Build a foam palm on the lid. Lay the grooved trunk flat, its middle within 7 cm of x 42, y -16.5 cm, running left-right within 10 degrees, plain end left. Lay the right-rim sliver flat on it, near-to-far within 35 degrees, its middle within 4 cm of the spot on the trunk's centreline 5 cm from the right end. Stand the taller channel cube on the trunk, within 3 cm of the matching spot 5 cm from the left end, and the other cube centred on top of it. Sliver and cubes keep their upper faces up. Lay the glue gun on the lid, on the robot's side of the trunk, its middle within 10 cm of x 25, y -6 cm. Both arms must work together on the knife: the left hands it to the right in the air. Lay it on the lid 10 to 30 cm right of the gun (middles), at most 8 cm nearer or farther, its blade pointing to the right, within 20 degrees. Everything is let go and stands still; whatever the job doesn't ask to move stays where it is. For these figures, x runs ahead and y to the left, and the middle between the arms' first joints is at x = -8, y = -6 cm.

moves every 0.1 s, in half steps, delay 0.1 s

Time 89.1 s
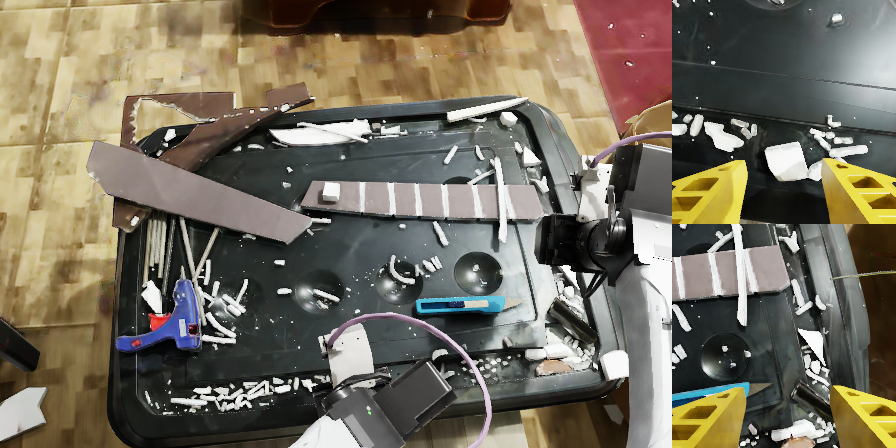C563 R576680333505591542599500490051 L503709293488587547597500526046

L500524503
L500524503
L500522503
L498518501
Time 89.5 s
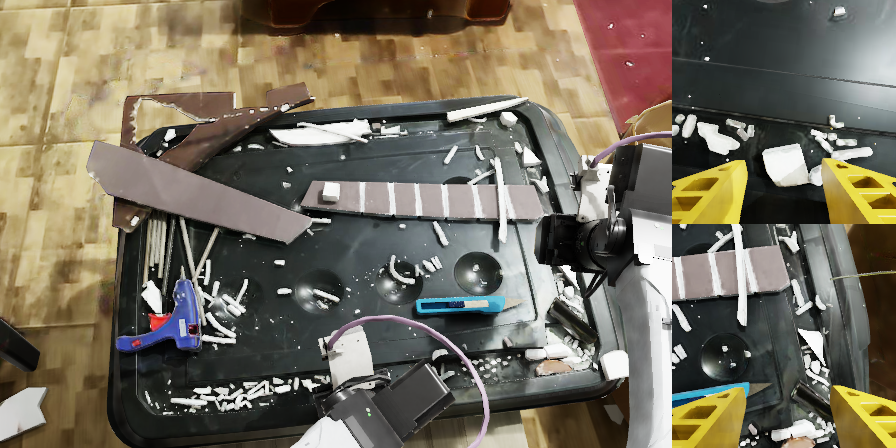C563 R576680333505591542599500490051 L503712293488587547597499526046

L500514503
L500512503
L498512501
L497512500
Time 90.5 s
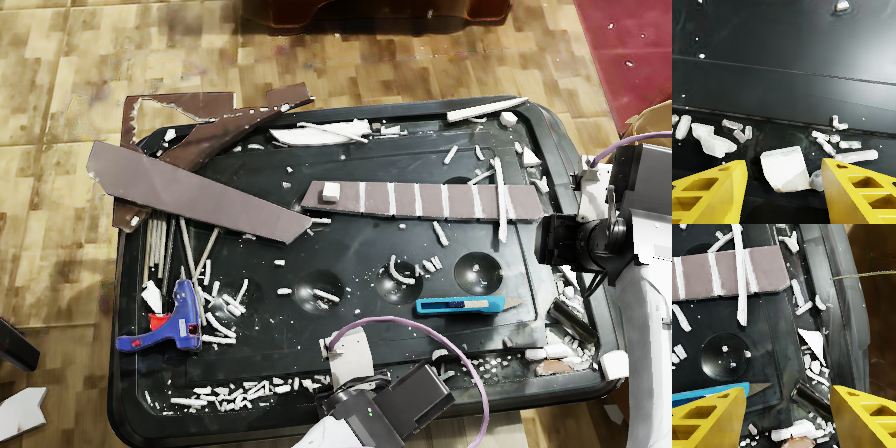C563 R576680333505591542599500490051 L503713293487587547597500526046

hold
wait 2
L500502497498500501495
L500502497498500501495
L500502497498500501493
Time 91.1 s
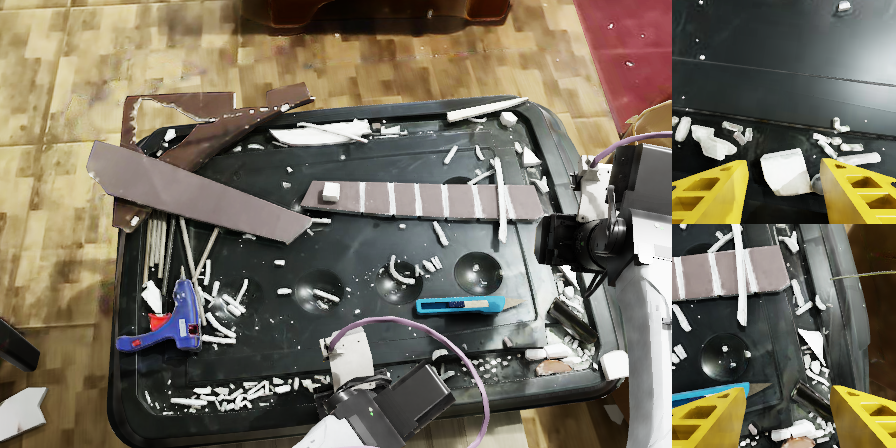C563 R576680333505591542599500490051 L503713293487587548597501526043

L500500497497502500493
L502500499499502498493
L502500499499502498493
L502500499499500498493
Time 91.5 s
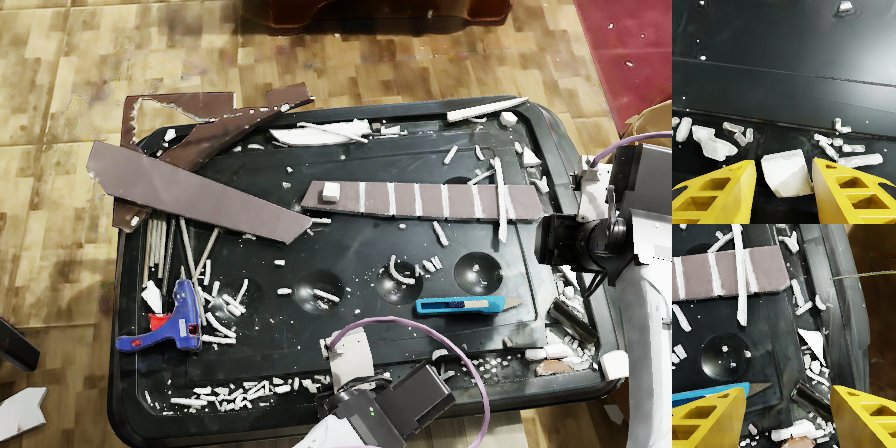C563 R576680333505591542599500490051 L503713293486587548597501526034

L502500499499500498493
L502500499499500498493
L502500499499502498493
L502500499499502498493
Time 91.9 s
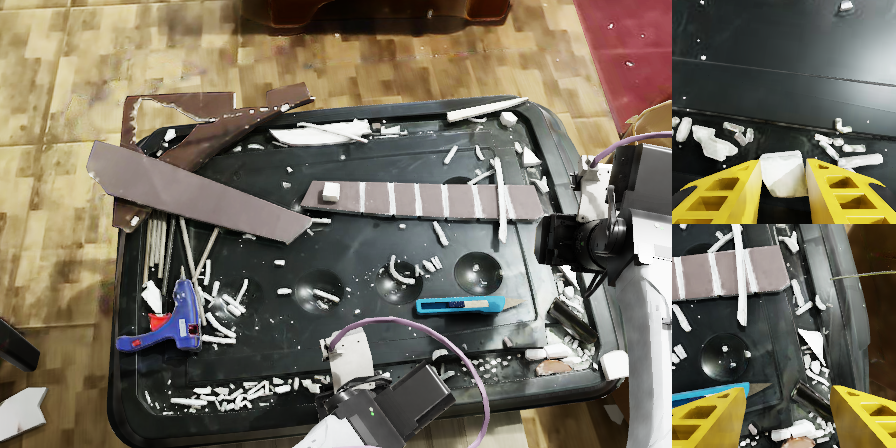C563 R576680333505591542599500490051 L503713293486587548597501526027

L502500499499502498495
L502500499499500498506
L502482499
L502462499
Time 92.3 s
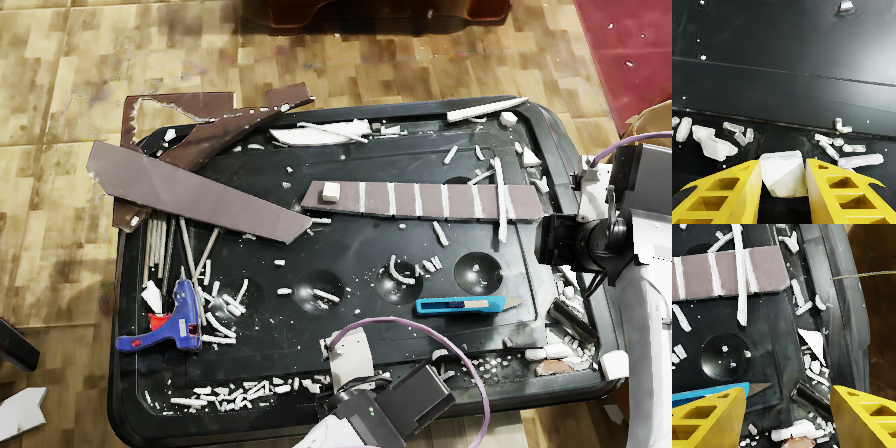C563 R576680333505591542599500490051 L503713293486587548597501526027

L501434520499508498500
L501408541499516496500
L500414568500524494500
L495434580499528496500
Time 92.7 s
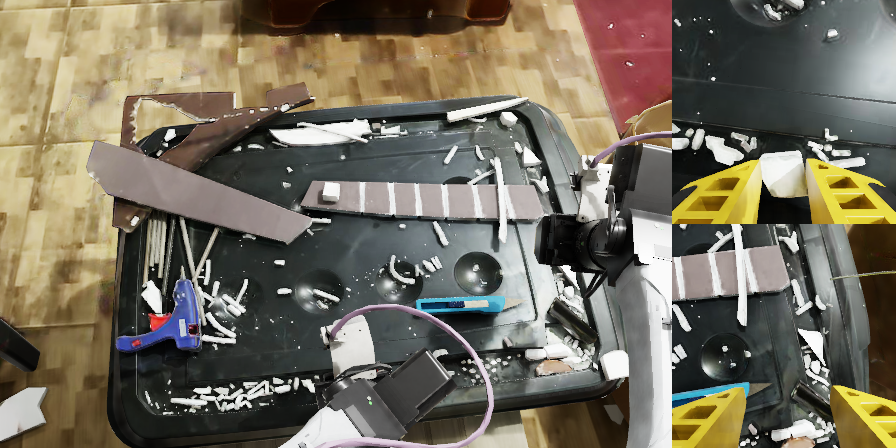C563 R576680333505591542599500490051 L503706297487587548597501524027

L495458580497534500500
L504472557497530500500
L513476565499530496500
L514476575500530494500
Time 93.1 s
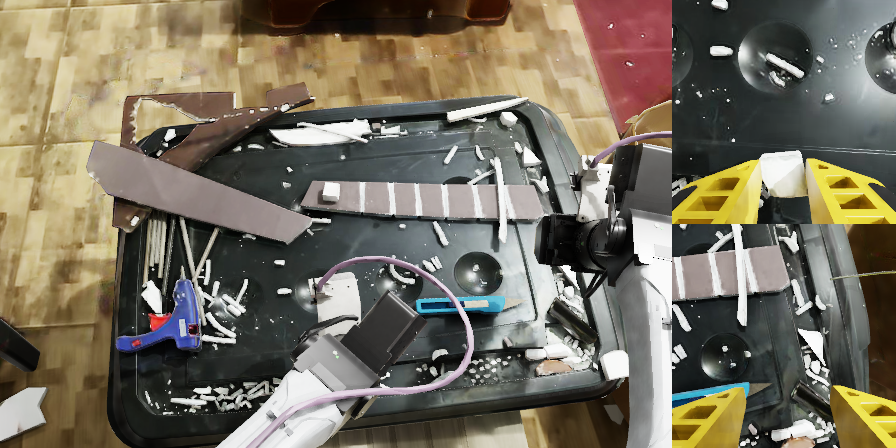C563 R576680333505591542599500490051 L498701308490588547599503515027

L514470593502530493500
L515470576504524492500
L519468575505528490500
L516468581504528492500
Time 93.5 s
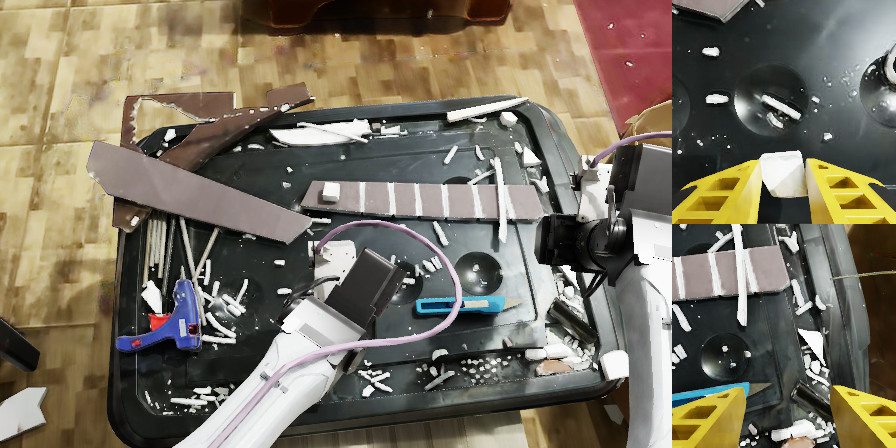C563 R576680333505591542599500490051 L497700318494588546600504506027

L513466596505530490500
L512468579506524492500
L514468575506526492500
L513468581505528493500
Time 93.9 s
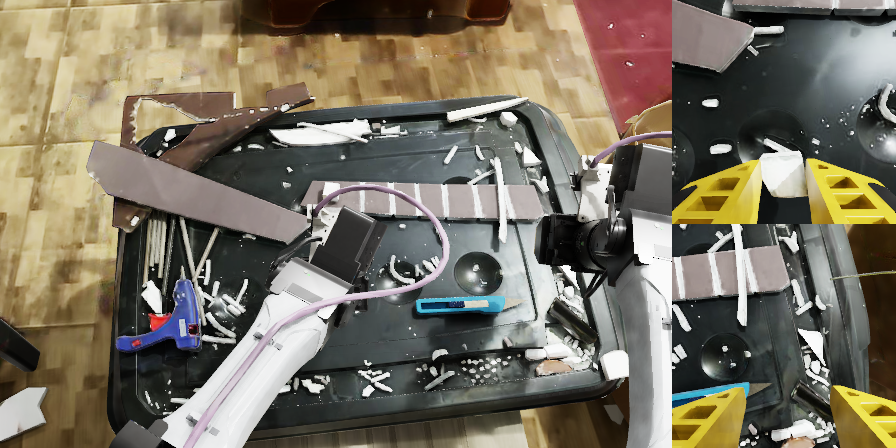C563 R576680333505591542599500490051 L496699330499589546600503497027

L512466597505530490500
L505472574505524493500
L504474567503526495500
L507472570500528494500
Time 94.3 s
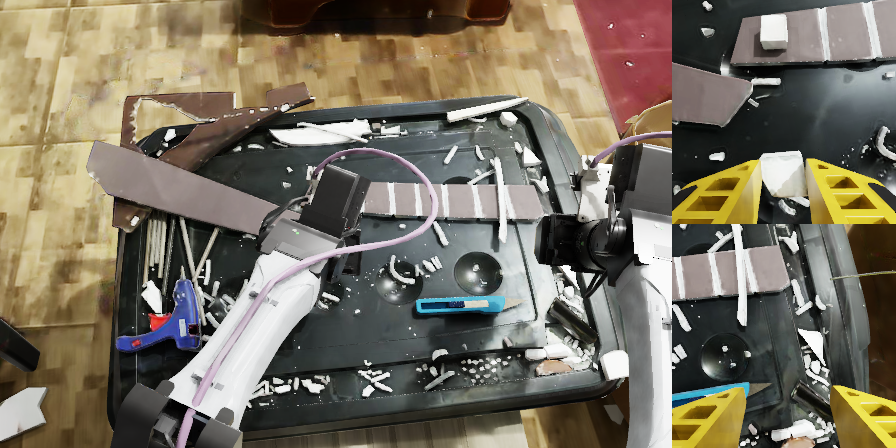C563 R576680333505591542599500490051 L496696342504588547599502489027

L510468586502530493500
L503474568502524493500
L501482554502522493500
L505486543500522494500
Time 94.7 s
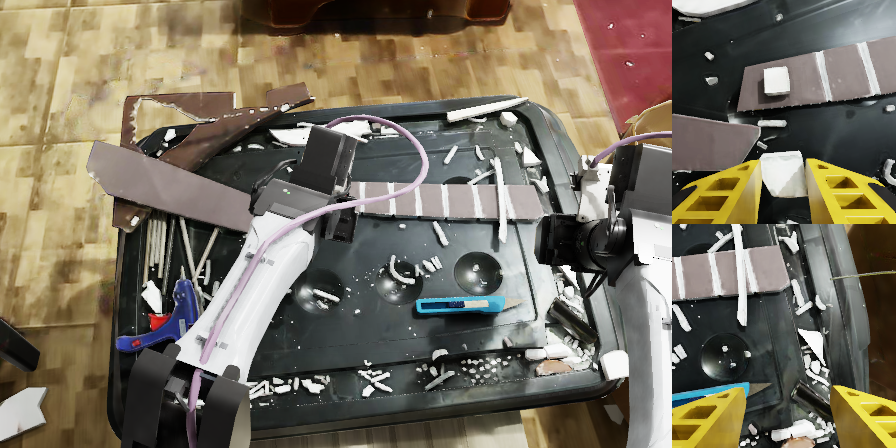C563 R576680333505591542599500490051 L495694353509588546598501479027

L509484548502522493500
L506484544503518495500
L504484539503516495500
L506484526503514495500
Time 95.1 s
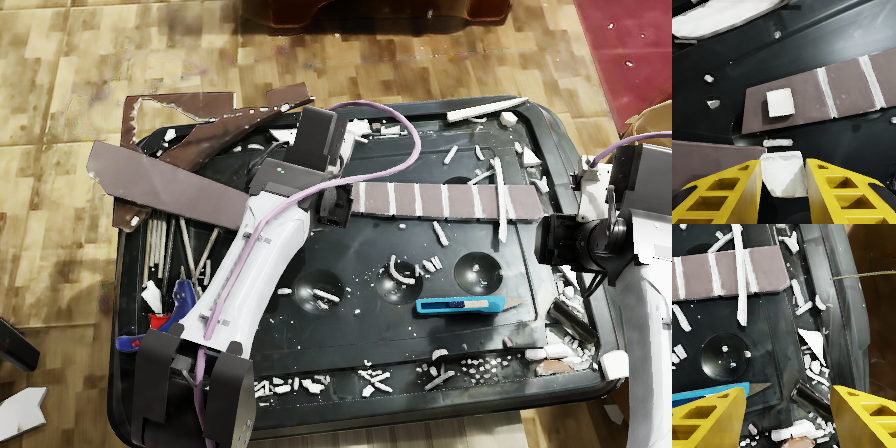C563 R576680333505591542599500490051 L495695359512589545596501473027

L508488525502512493500
L507490523502510493500
L506490529504510492500
L503490529505510493500
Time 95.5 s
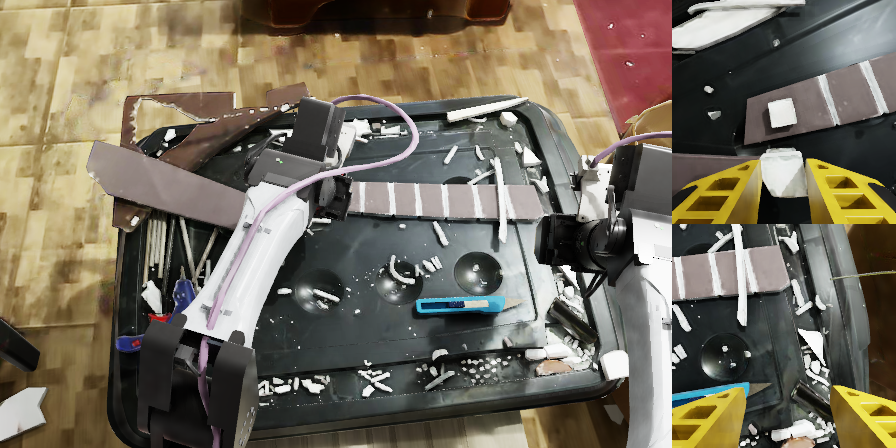C563 R576680333505591542599500490051 L495695361513589544595501469027

L503490529505510493500
L505488525505508493500
L508484519505506493500
L507484515504506492500
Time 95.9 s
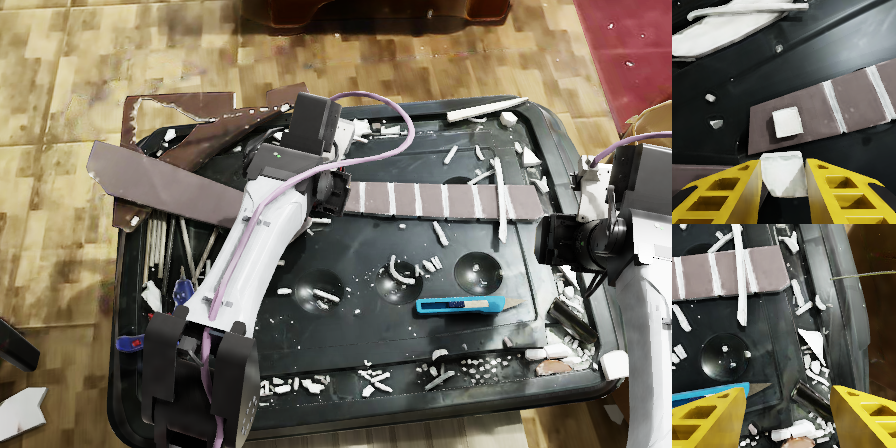C563 R576680333505591542599500490051 L494696364514589543595501468027

L507482515504506492500
L507482515505506493500
L506484513505506493500
L506486513505504493500
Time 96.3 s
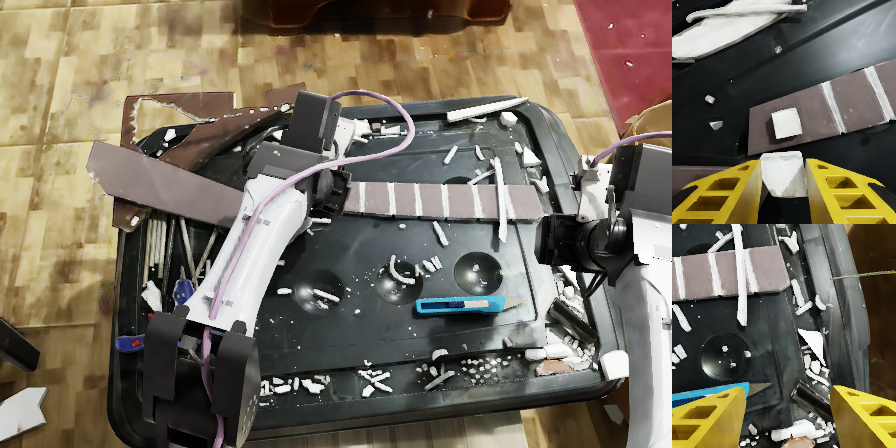C563 R576680333505591542599500490051 L495696364514589543594501467027

L506486513505504493500
L506486513505504493500
L506486513505504493500
L506484513505504493500
L506484513505504493500
L506486513505504493500
L505488512505504493500
L505488512503504495500
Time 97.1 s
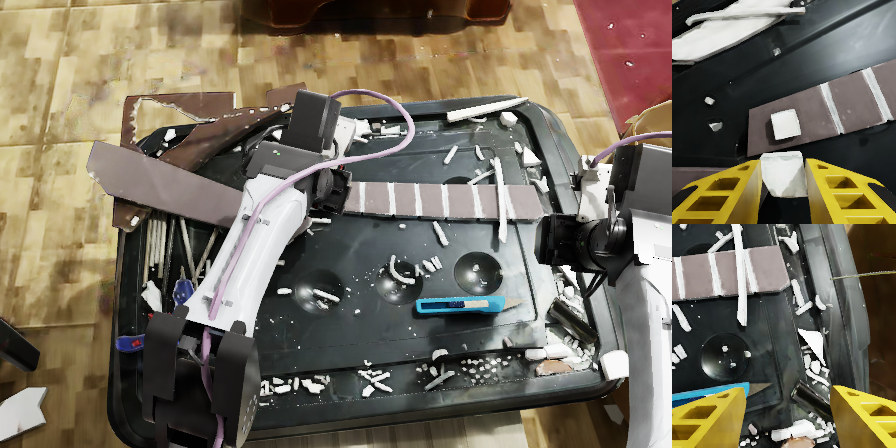C563 R576680333505591542599500490051 L495695364515589543594500467027

L505488512503504495500
L505488512503502495500
L503490510503502495500
L503490510503502495500
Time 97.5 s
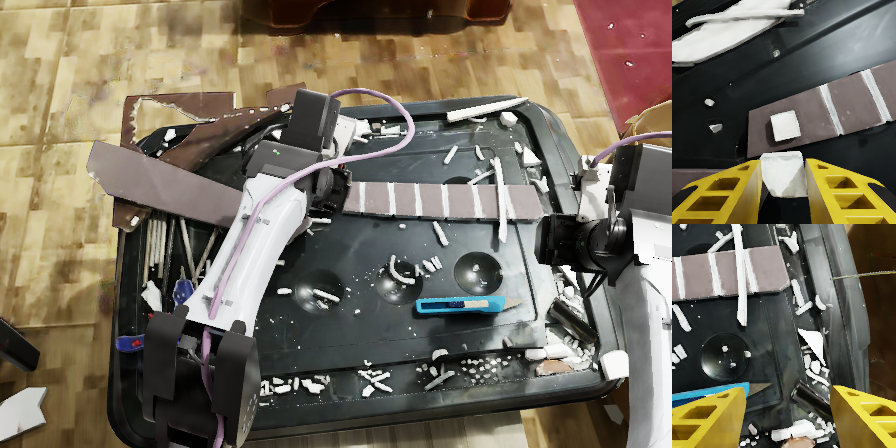C563 R576680333505591542599500490051 L495695364515589543594500466027

L503490510503502495500
L503490510503502495500
L503490510503502495500
L503490510503502495500
L502490509503502495500
L504492507
L504496505
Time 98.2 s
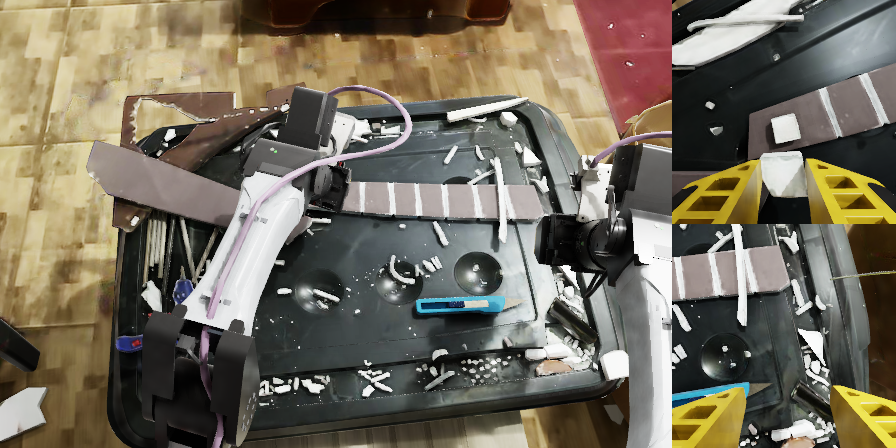C563 R576680333505591542599500490051 L495694365517588544594499466027

L504496505
L504496505
L505500509503498500500
L506504513503494500500
L507504515503492500500
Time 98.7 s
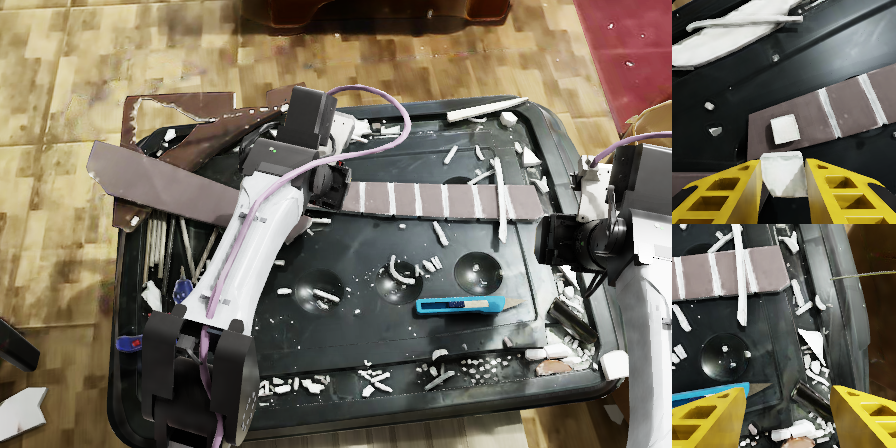C563 R576680333505591542599500490051 L495695365518588544594498466027

L506506516503490500500
L506504516503486500500
L506502516504488502500
L507502518504486502500
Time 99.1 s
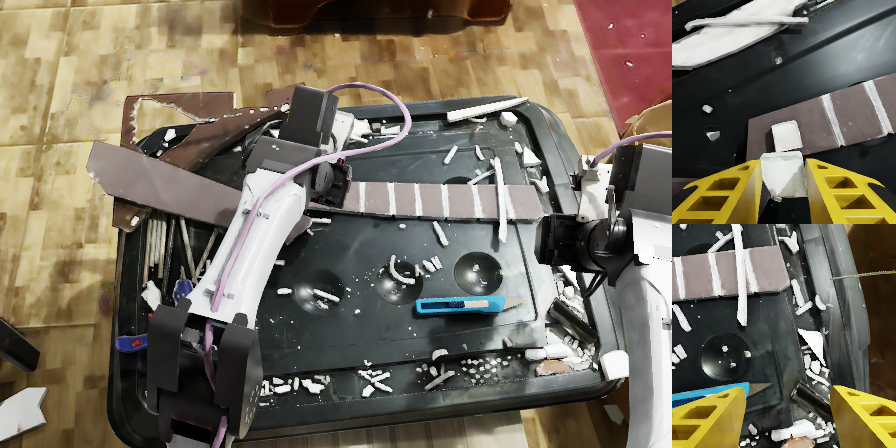C563 R576680333505591542599500490051 L495696367517588544595497469027

L509506516504486502500
L509504516504486502500
L507508515504488502500
L507506515504488502500
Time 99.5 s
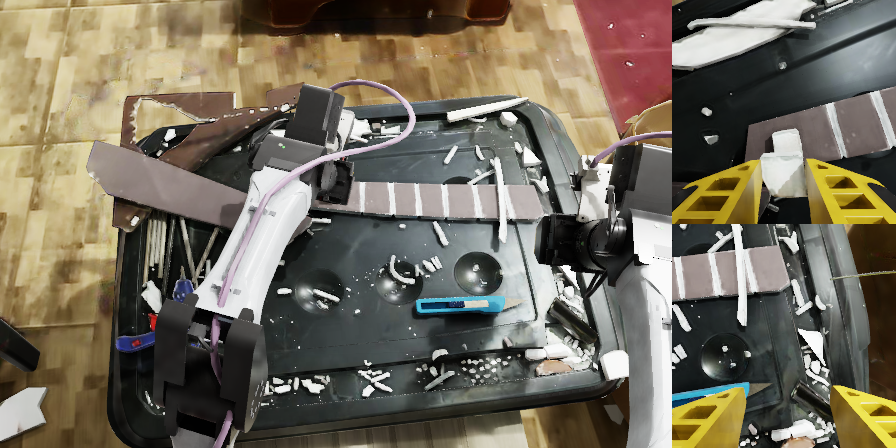C563 R576680333505591542599500490051 L496698368514588544597497474026

L506508513504490502500
L506508513504492502500
L506508510504494502500
L506508510507496502500
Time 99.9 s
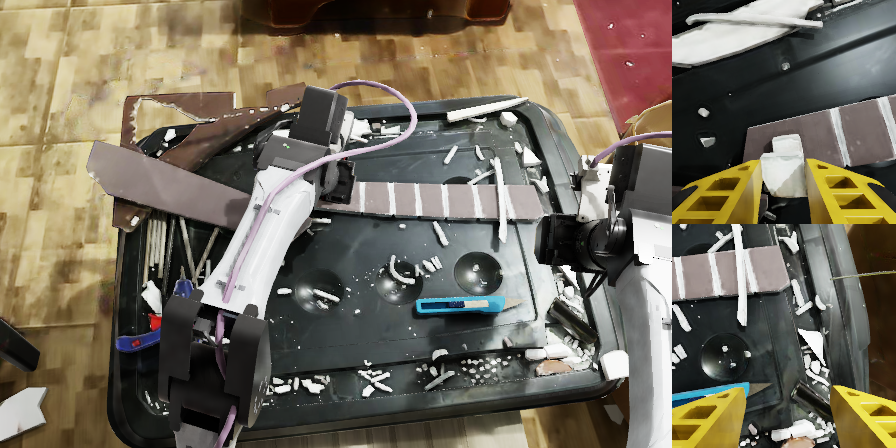C563 R576680333505591542599500490051 L496700369513589544597497477026

L506508510507496502500
L508512509504498502500
L505520503
L504526502
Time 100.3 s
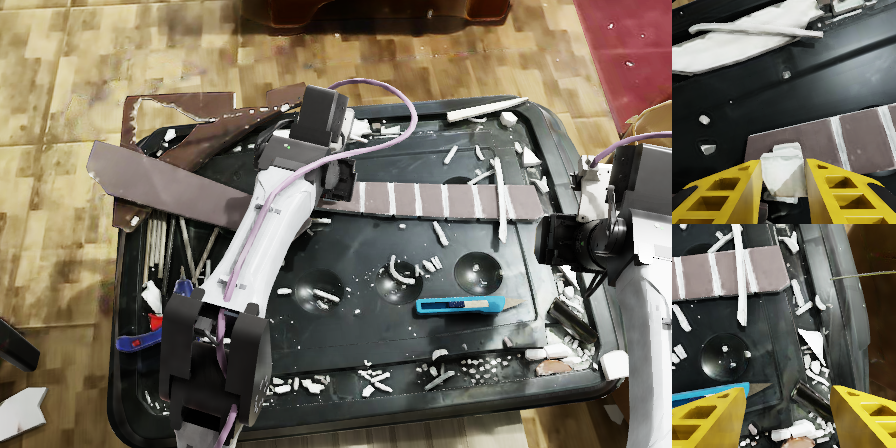C563 R576680333505591542599500490051 L496700371513588546597497478026

L504522502
L504518499
L503514497
L503514497
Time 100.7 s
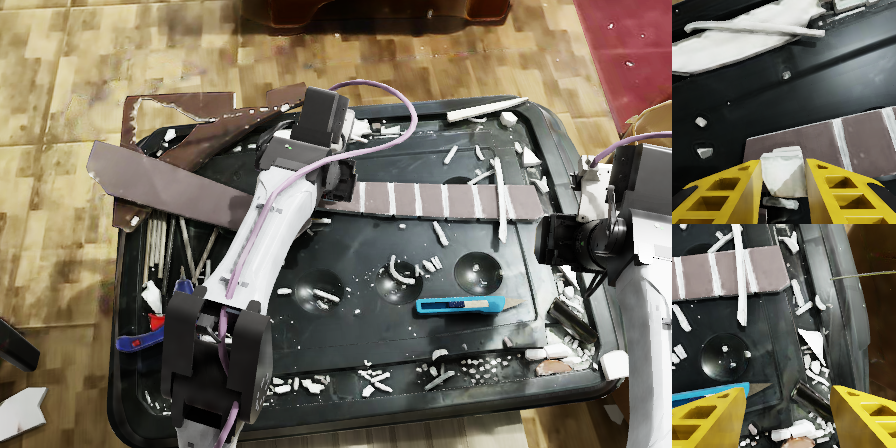C563 R576679333505591542599500490051 L497701371513588546597497478026

L503514497
L503514497
L505514496
L503514497
L503514497
L503514497
L503514497
L503514497
L502514496
L502512496
L500506497
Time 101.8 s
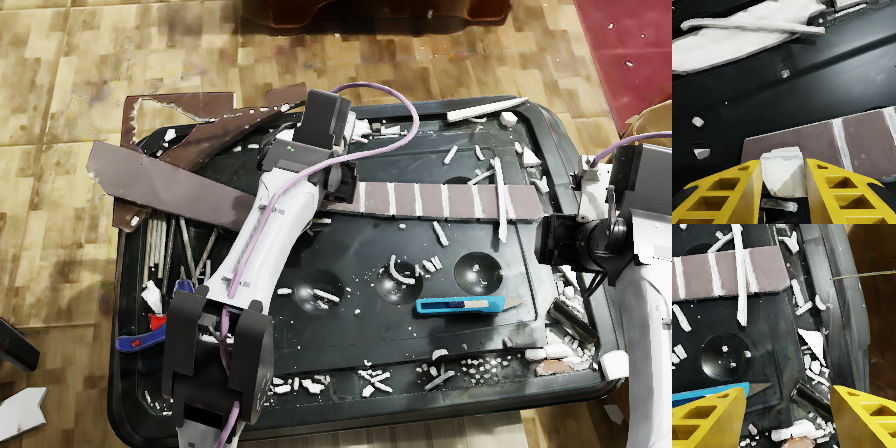C563 R576679333505591542599500490051 L497703371512588546597498478026

hold
hold
hold
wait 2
L500500500501498502525
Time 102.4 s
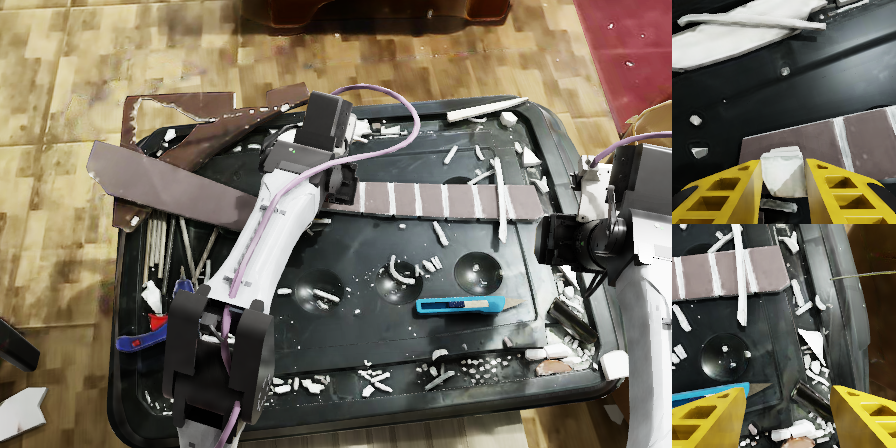C563 R576679333505591542599500490051 L497703371512588546598498478026

L500498500503498500525
L501498502502500499515
L500494500
L500488503
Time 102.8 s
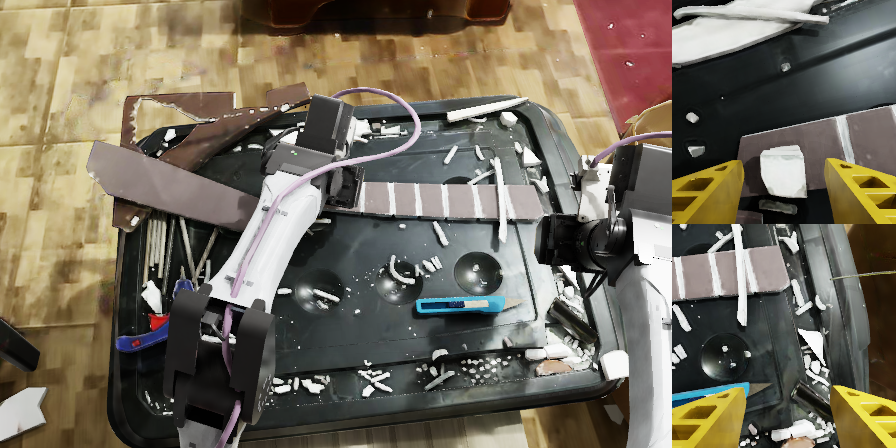C563 R576679333505591542599500490051 L497704371511588546598499479050

L500488503
L501472502
L500454500
L488426486497494500506
L478398474492486499506
L454416455489482499500
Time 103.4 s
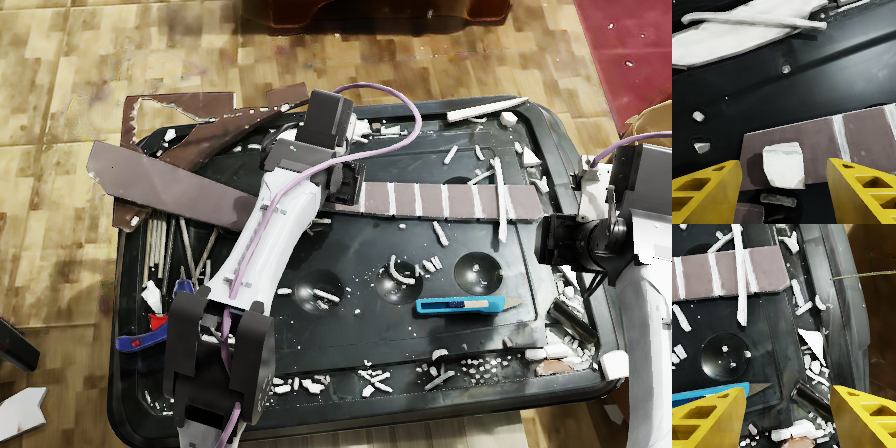C563 R576679333505591542599500490051 L497700370511588545598498480054

L434446438484480500500
L421476423480482501500
L410476425483482501500
L412466433489482499500
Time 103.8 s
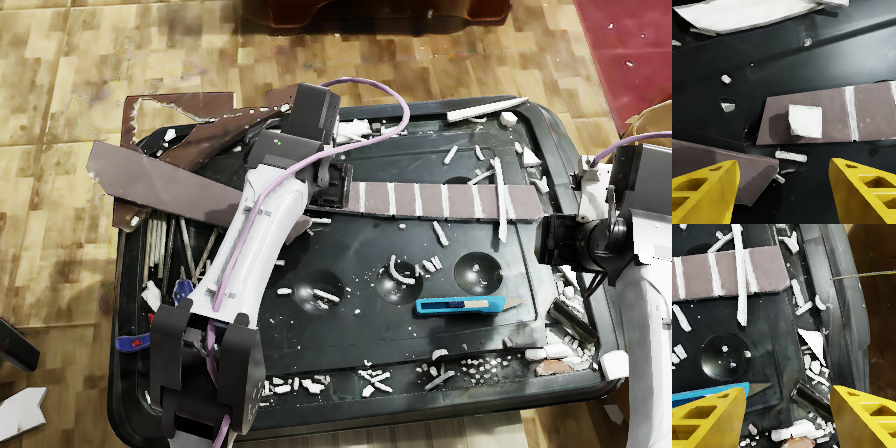C563 R576679333505591542599500490051 L490697363507592538599498488055

L419460435493484498500
L423460437493484498500
L424464436493486498500
L427468436492486496500
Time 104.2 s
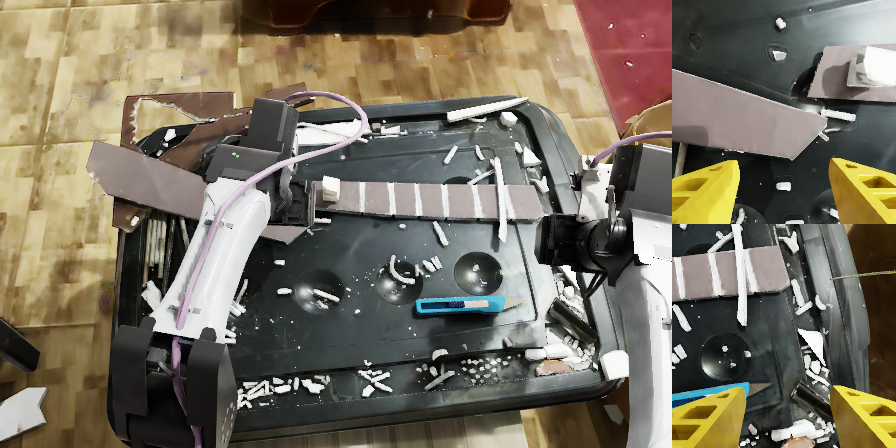C563 R576679333505591542599500490051 L476697354502595532600499497055

L426472434492486496500
L427472433492486496500
L430474433492488496500
L432476432490488498500
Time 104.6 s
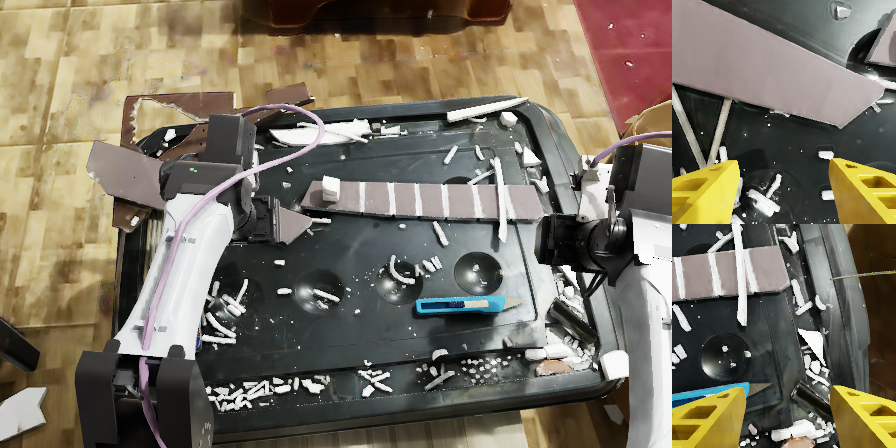C563 R576679333505591542599500490051 L464697346499596527600499507055

L432478432489488496500
L436480431489490496500
L456478445492494496500
L467482452495496497500
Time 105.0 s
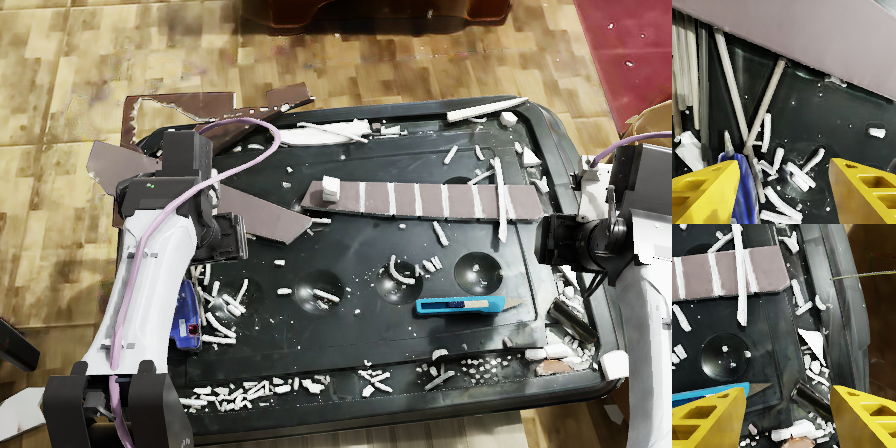C563 R576679333505591542599500490051 L452698337496598521599500517055

L472486458496498495500
L474488457496498495500
L472486464497498497500
L477480470
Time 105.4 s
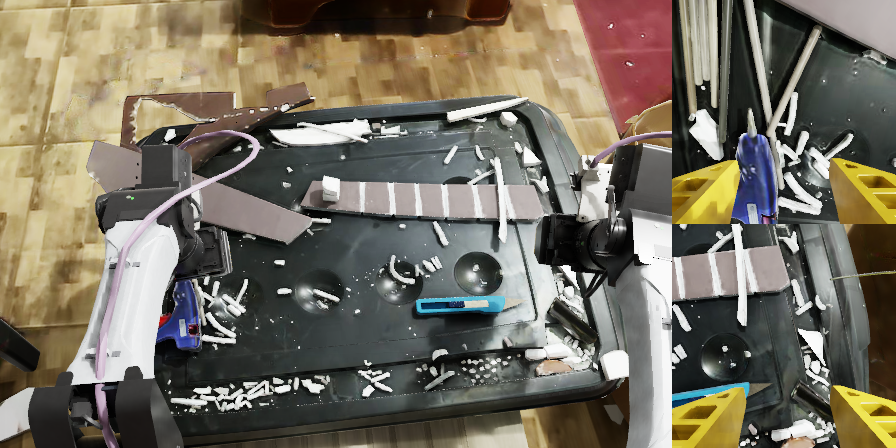C563 R576679333505591542599500490051 L447700332496599516598501520055

L485478476502500496500
L490478479
L490480482502500496500
L492484481
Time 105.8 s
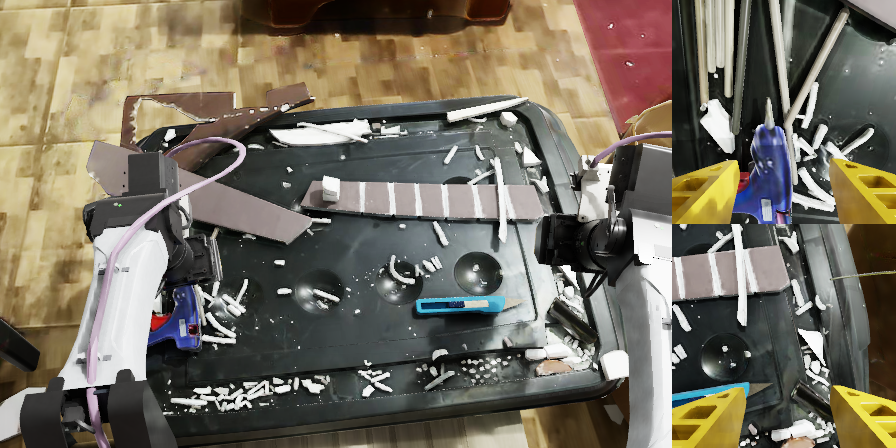C563 R576679333505591542599500490051 L444701329496599514598501522055

L490484482
L492484481502500496500
L495478488
L499474493506502498500
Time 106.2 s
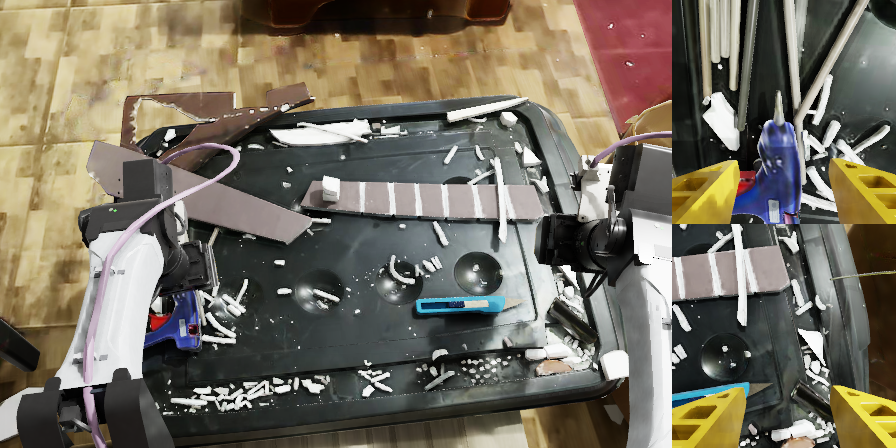C563 R576679333505591542599500490051 L443703328496599512597501523055

L501472492506502498500
L501474492505502496500
L501472492505502496500
L501472492505502496500
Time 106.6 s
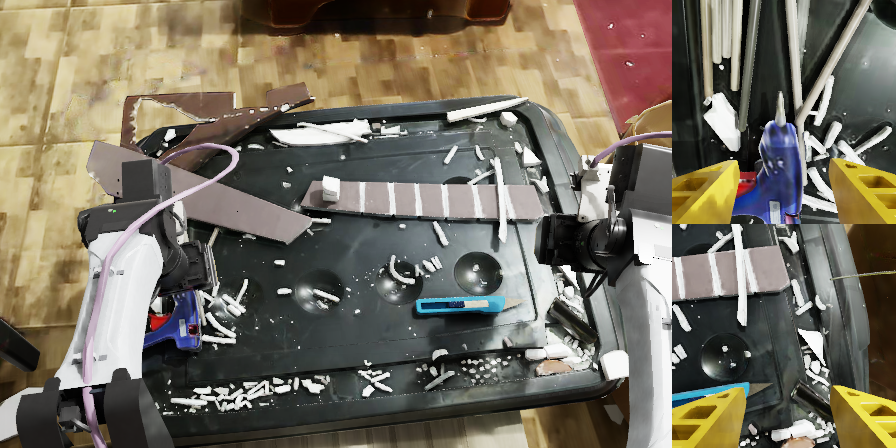C563 R576679333505591542599500490051 L443703328496599512597501523055

L501472492505502496500
L501472492505502496500
L501472492505502496500
L501476492
L502484493
L503494495
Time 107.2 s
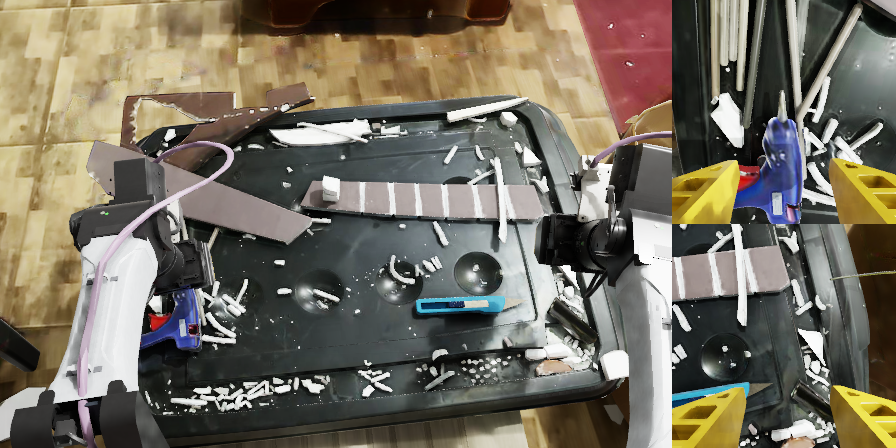C563 R576679333505591542599500490051 L442700328497599516597500523055

L503500495
hold
hold
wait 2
L499506498
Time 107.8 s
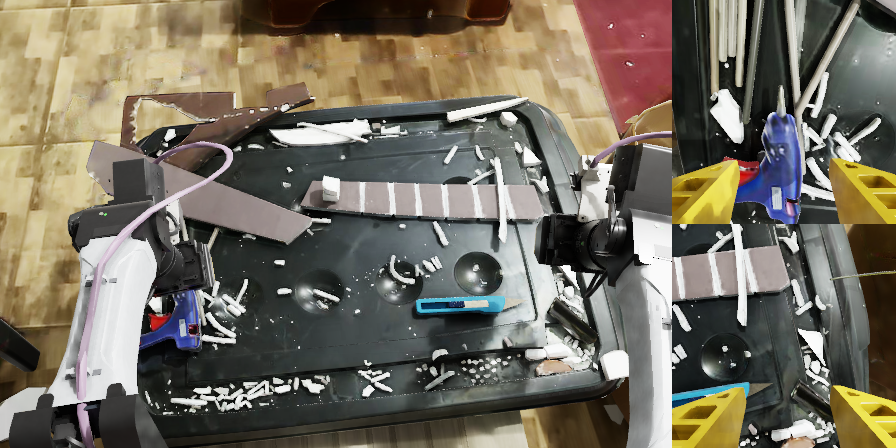C563 R576679333505591542599500490051 L443700327497599515597499522055

L497510500500504500500
L496512501
L496518501
L495520504
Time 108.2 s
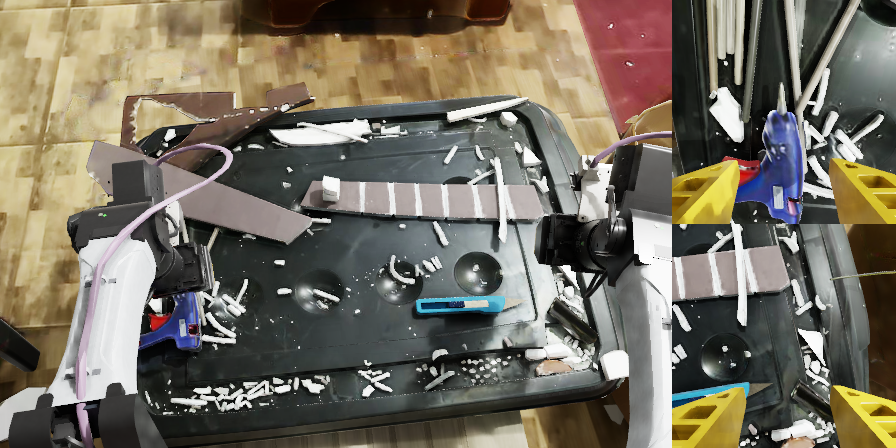C563 R576679333505591542599500490051 L442700326498599514598499521055

L497518505
L496520508
L496522508
L498522507
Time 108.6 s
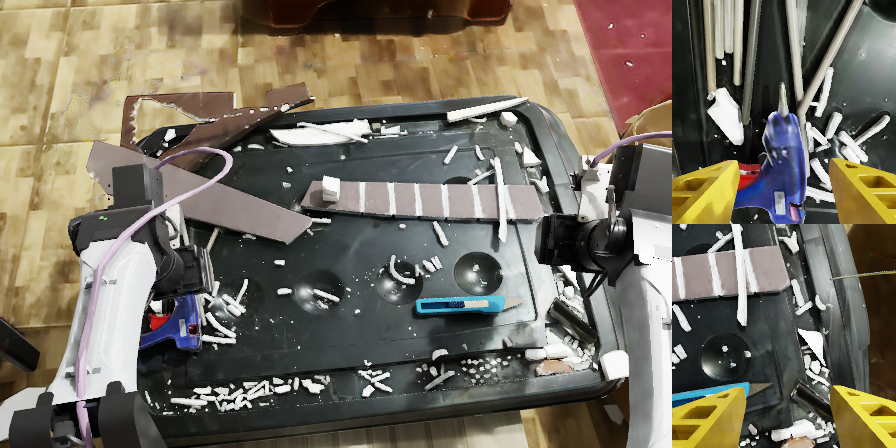C563 R576679333505591542599500490051 L442702326498599514598499521055

L497524505
L498526507
L498526507
L498528507
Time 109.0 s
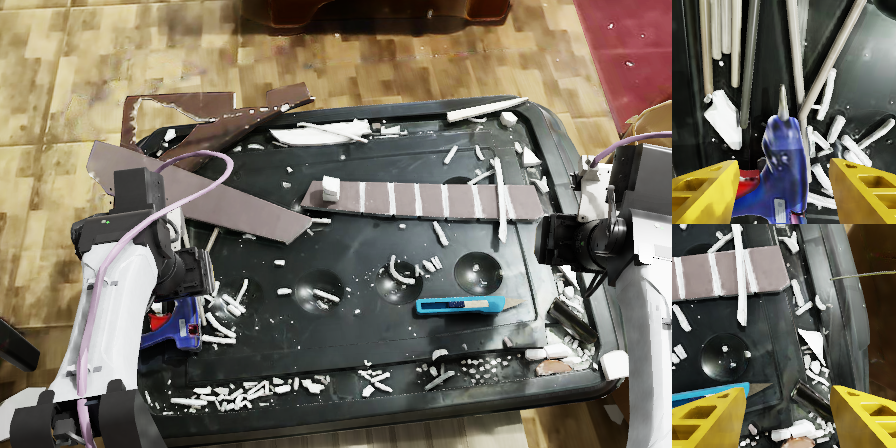C563 R577679333505591542599500490051 L442704326498599515598499521055

L498530507
L498530504
L498532504
L498532504
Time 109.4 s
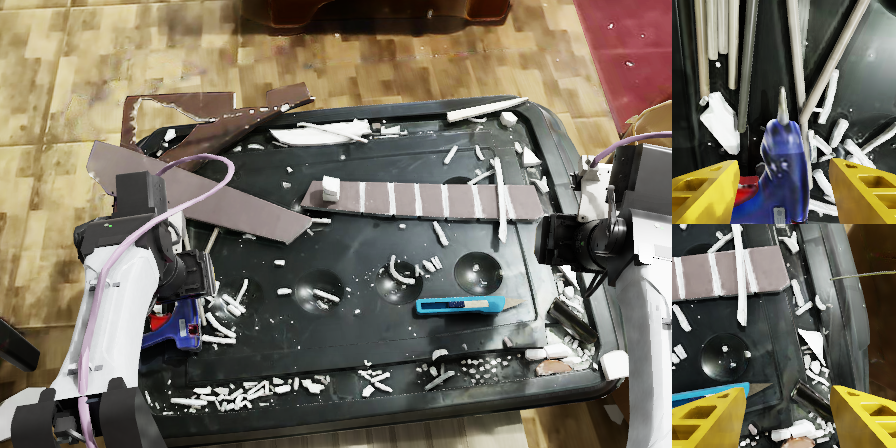C563 R577679333505591542599500490051 L442705326497599515598499521055

L500530506
L498532507
L498536507
L498536504
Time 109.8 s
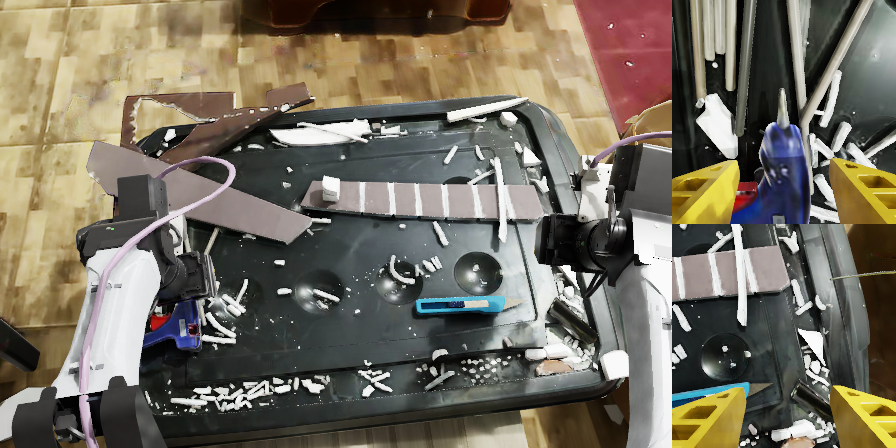C563 R577679333505591542599500490051 L442707327497599516598499521055

L500534503
L500528503
L498526504
L498526501
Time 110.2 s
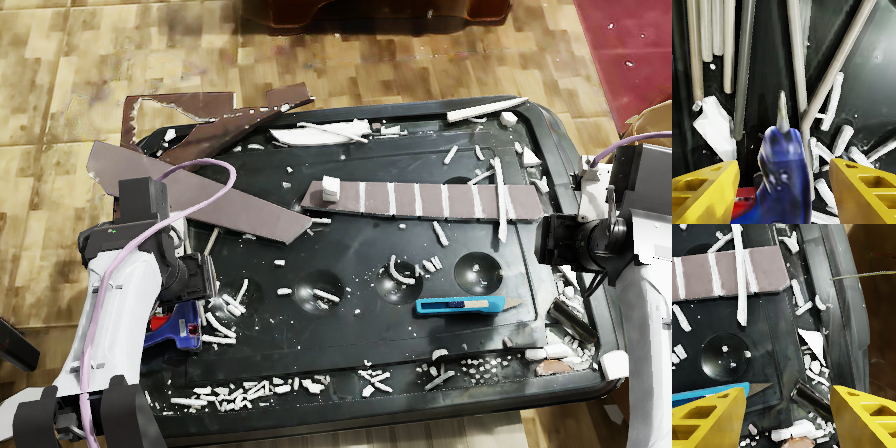C563 R577679333505591542599500490051 L442708327497599517598499521055

L498526501
L498526501
L498526501
L498526501
L498524501
L500514500
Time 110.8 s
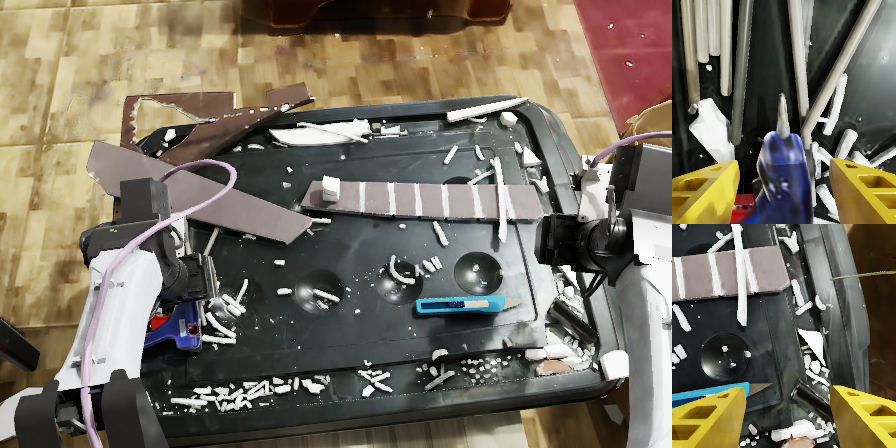C563 R577679333505591542599500490051 L442710327497599516598499521055

L500506503
L500500503
hold
hold
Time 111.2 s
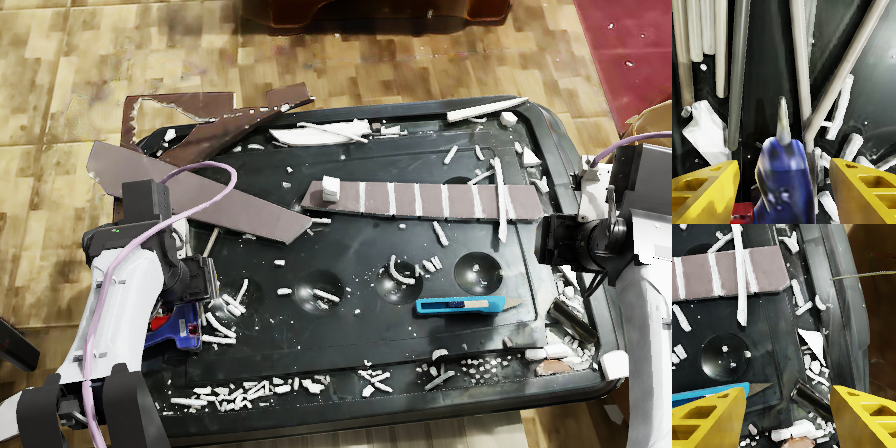C563 R577679333505591542599500490051 L442711327498599515598499521055

hold
L500500500500502500495
L500500500500502500495
L500500500500500500490
L500500500500500500490
L500500500500500500490
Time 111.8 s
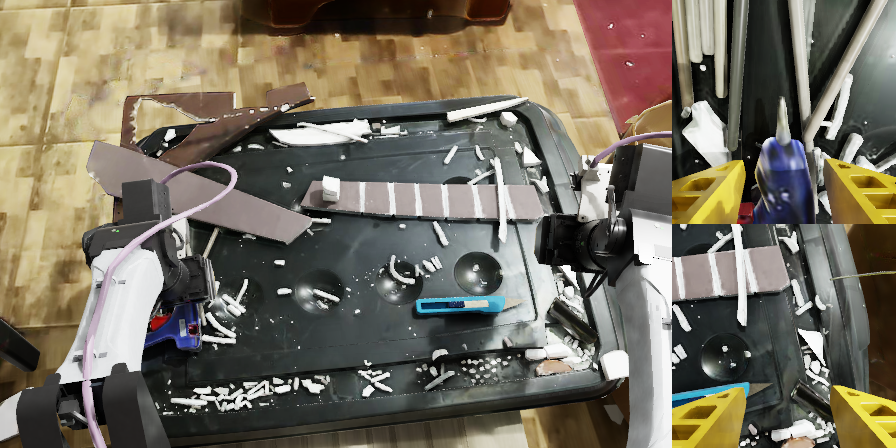C563 R577679333505591542599500490051 L442711327498599515598499520046

L500500500500500500490
L500500500500500500490
L500500500500500500490
L500500500498500501490
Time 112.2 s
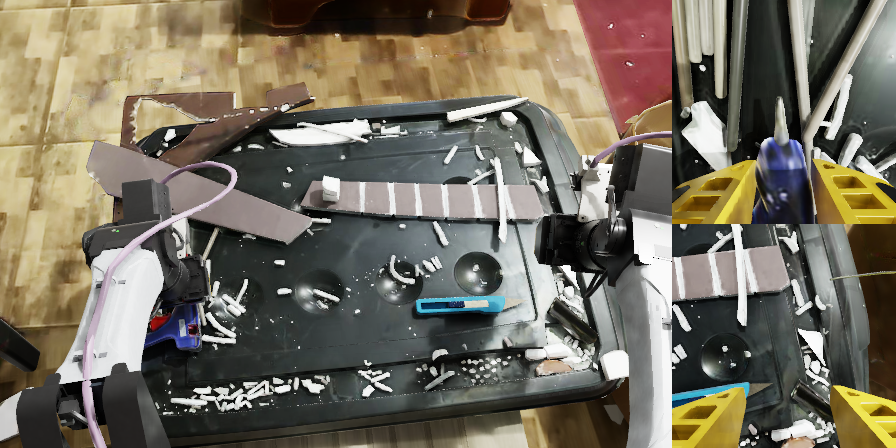C563 R577679333505591542599500490051 L442711327498599515598499520031

L500500500498500501490
L500500500498500501495
L500500500498500501495
L499482498498500501495
